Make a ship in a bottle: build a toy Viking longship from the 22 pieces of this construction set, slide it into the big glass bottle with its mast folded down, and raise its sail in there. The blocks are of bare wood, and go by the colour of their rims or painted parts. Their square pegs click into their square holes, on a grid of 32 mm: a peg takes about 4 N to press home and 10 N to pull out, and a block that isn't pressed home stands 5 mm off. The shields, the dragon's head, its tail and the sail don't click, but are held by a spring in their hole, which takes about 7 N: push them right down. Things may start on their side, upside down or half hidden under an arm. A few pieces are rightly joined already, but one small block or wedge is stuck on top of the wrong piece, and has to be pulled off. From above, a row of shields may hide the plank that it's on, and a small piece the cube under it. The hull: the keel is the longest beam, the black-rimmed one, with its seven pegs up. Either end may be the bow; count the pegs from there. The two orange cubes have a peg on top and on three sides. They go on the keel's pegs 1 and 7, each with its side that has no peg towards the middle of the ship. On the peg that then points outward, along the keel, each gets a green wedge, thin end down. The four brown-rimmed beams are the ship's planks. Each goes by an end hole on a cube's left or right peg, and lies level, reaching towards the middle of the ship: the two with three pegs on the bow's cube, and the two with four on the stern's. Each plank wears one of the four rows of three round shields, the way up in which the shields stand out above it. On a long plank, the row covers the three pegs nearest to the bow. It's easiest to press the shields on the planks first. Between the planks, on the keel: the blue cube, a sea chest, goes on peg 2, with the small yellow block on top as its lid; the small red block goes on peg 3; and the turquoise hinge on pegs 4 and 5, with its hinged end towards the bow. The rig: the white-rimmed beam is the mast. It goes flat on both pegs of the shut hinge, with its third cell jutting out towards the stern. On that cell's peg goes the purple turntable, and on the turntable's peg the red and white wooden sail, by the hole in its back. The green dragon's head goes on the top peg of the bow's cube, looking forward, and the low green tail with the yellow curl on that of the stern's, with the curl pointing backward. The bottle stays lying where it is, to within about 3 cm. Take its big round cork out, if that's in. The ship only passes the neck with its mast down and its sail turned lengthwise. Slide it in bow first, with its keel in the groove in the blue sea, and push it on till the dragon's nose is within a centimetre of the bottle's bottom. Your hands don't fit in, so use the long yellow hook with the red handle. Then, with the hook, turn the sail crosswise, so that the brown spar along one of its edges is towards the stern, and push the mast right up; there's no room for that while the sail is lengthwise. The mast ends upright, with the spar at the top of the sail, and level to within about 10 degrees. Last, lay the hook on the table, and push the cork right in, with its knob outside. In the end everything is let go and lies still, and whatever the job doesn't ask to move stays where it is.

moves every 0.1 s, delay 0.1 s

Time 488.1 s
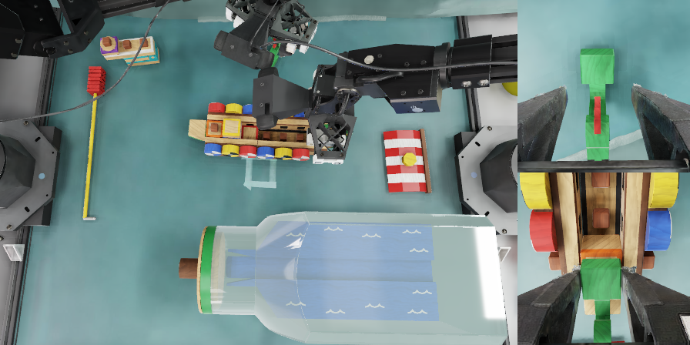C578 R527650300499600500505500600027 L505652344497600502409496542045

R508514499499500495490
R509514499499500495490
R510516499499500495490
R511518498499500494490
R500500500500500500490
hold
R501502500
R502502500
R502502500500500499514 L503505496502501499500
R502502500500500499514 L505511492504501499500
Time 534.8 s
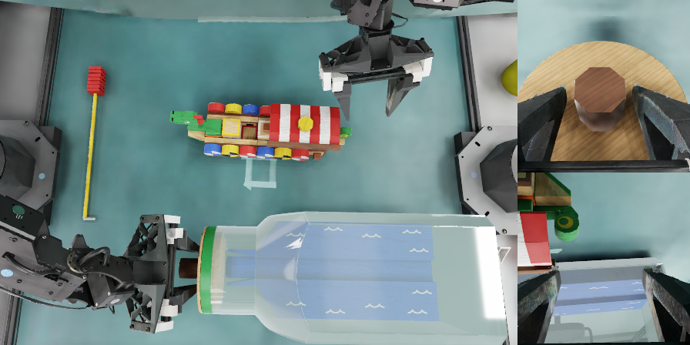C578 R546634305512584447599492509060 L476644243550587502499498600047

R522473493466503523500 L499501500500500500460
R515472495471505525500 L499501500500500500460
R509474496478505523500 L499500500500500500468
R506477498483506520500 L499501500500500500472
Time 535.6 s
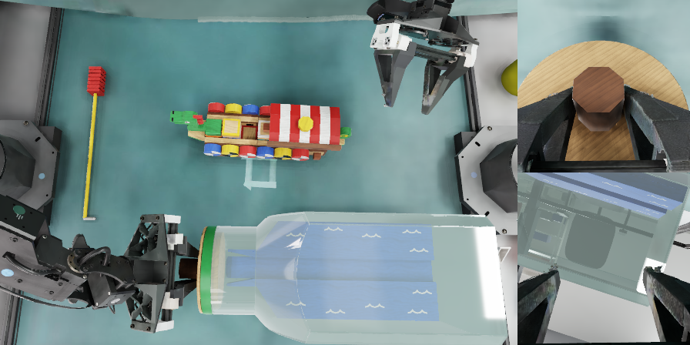C578 R556624304481546413595532496060 L476644243550587502499498600030

R499495497499500503500
R499495498500500503500
R499496498
R499498499
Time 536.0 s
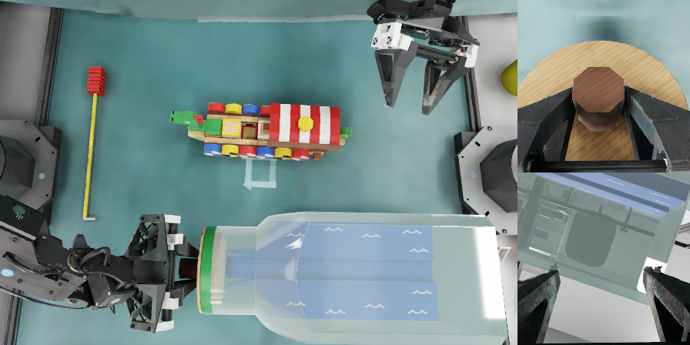C578 R556623303480545413594534496060 L476644243550587502499498600030

hold
hold
hold
L496499500
L493498500
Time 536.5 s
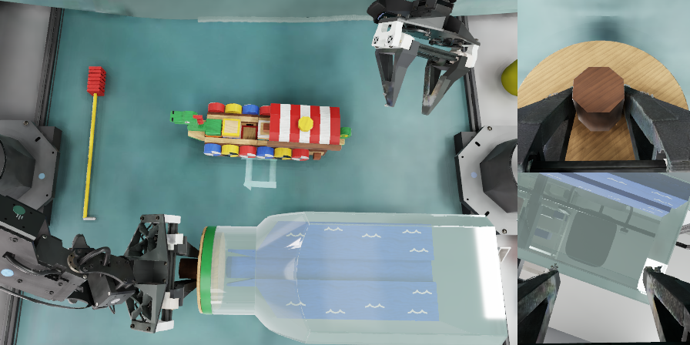C578 R555622303480545413594535496060 L476644243550587502499499600030

L491497500
L489497501
L491496501
L492497501
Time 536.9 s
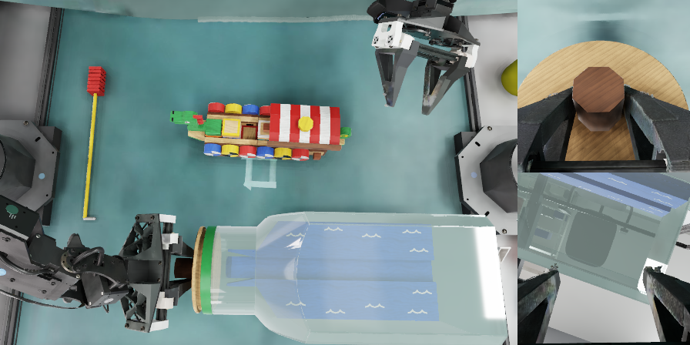C578 R555622303480545413594535496060 L474644244550587502499498600030

L491497500
L491497500
L491497500
L491496500
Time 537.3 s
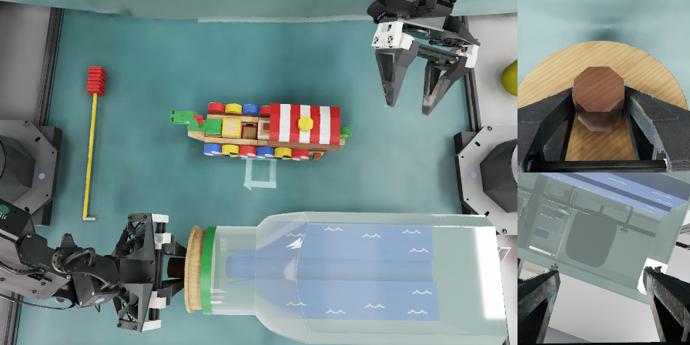C578 R556622303480545413594535496060 L471644244549587502499498600030

L492496500
L493494499
L492493497
L493493496
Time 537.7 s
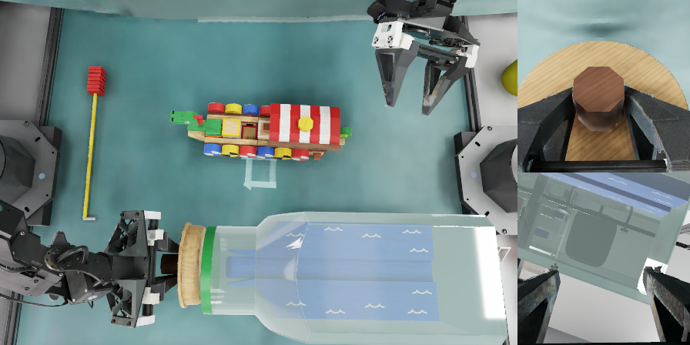C578 R556622303480545413594535496060 L468645245548588503497498600030

L493493496
L493493497
L495493497
L497494497
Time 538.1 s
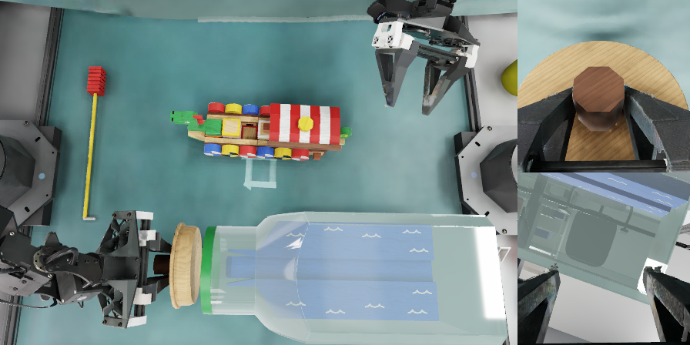C578 R556622303480545413594535496060 L466645245548587503497498600030

L500494497
L500494497
L500494497
L500494496
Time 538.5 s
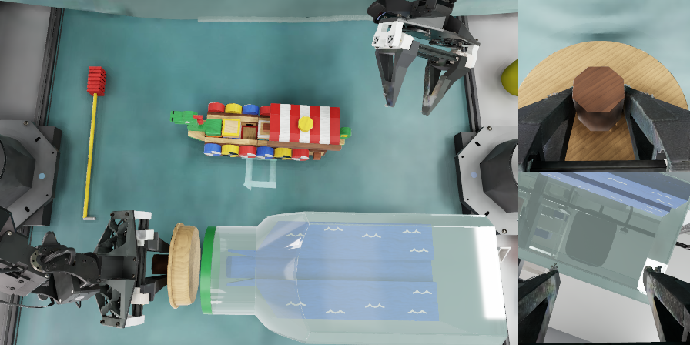C578 R556622303480545413594535496060 L465644245549587503498498600030

L500495497
L500497498
L501498499
hold
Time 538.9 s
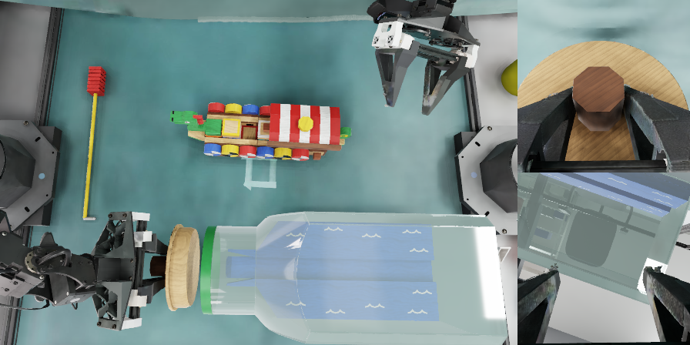C578 R556622303480545413594535496060 L465644244549587502498498600030

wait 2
L498499505497497503490
L494500510494492506490
L490499516489486509490
L487500521486481512490
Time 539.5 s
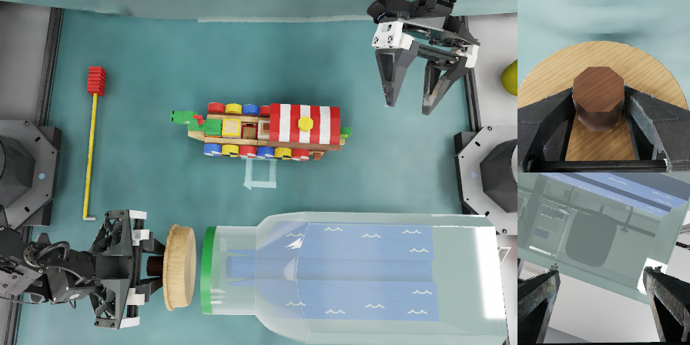C578 R556622303480545413594535496060 L463643246545590500492505600030

L483501524481476515490
L480501524477473518490
L480501524474471520490
L480501522473470520490
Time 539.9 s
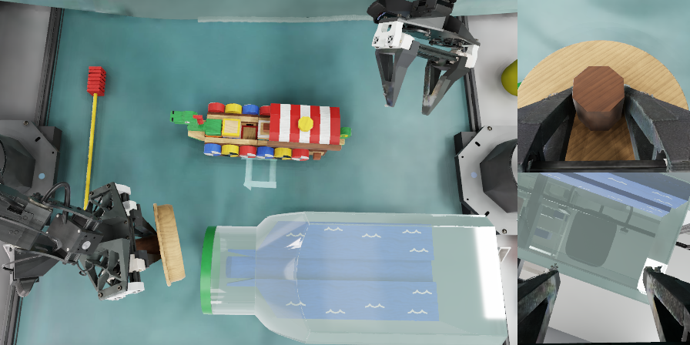C578 R556622303480545413594535496060 L458642252530595490466521592030

L482501519473471519490
L484501517473471519490
L487502516472472519490
L488503516472472519490
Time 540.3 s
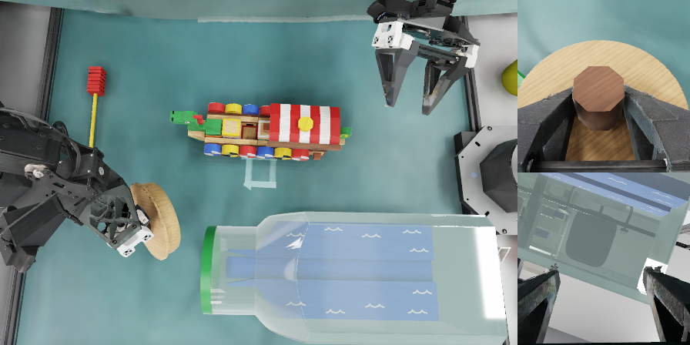C578 R556622303480545413594535496060 L452641259516593468433535566030

L490505516472472519490
L491506516472472519490
L491508517471471519490
L492508517471471519490
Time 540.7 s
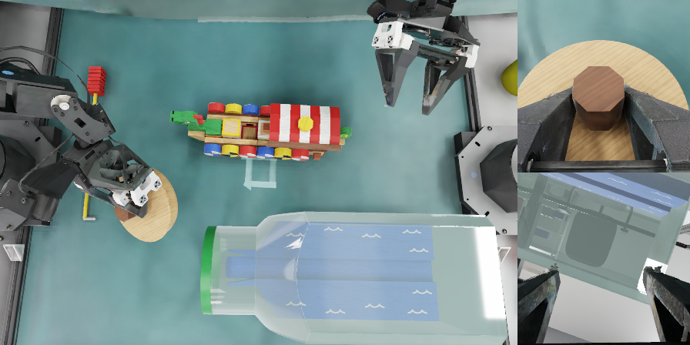C578 R556622303480545413594535496060 L450641266513582445410533529030

L491511518469470520490
L490512518468470520490
L491516516471472518490
L493518514474475515490
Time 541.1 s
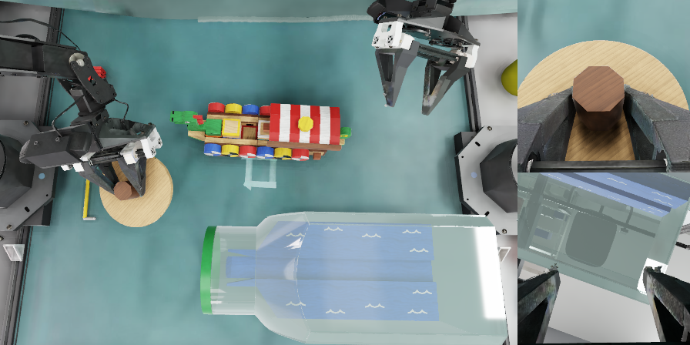C578 R556622303480545413594535496060 L447645274521562424402511482030

L494519507480483511490
L495519503486489507490
L496512498491494504490
L496506497494496503490
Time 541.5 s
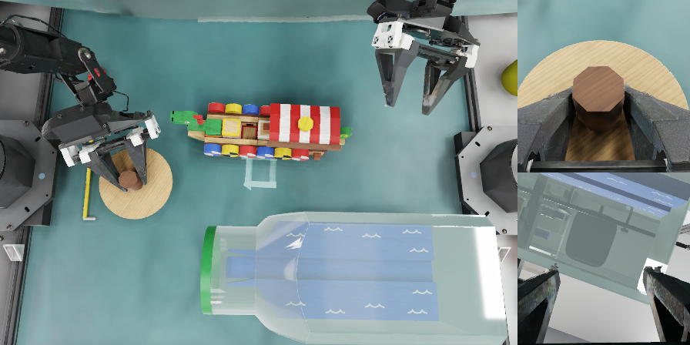C578 R556622303480545413594535496060 L446651277527553419405500468030

L496502497496497502490
L497502497496498501490
L497501497496498501490
L497501497496498502490
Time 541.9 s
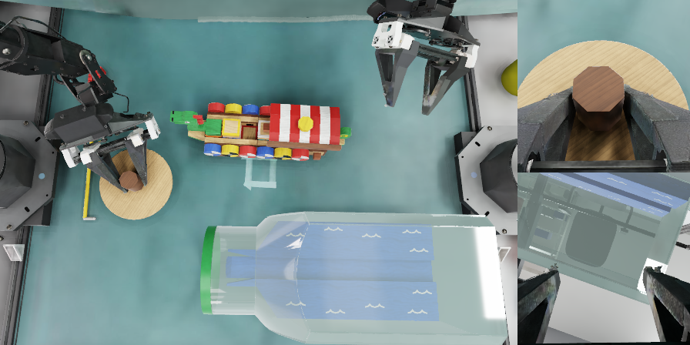C578 R556622303480545413594535496060 L446652277527552419406498467030

L497500498497498501490
hold
hold
hold
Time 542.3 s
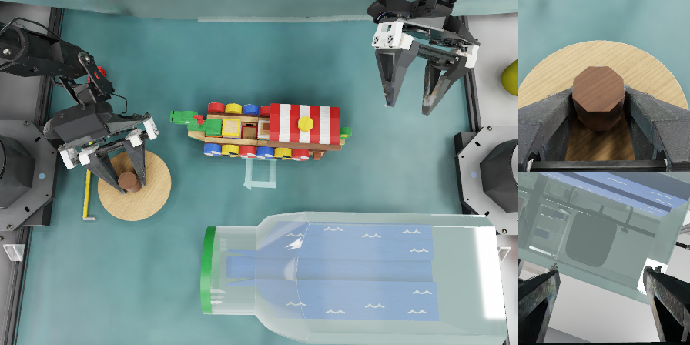C578 R556622303480545413594535496060 L445652277528550418406497465030

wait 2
L499505500
L499509500
L499510501
L499509501
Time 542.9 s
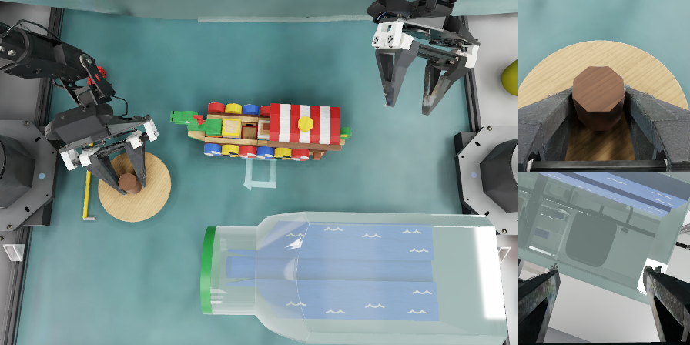C578 R556622303480545413594535496060 L445654276528549418406497466030

L500506501
L500504500
L500502501
hold
